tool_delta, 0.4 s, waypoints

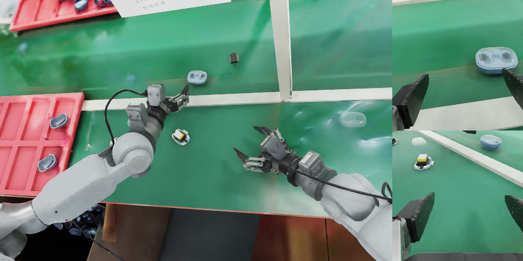R -87 799 350, -67 35 66, 70 1 71, 80. L -286 799 546, 18 46 87, 98 -1 -20, 79. Camera 846, -24 87 43, 96 27 0

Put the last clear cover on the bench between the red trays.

R500500500500500500499 L516549537497499502501
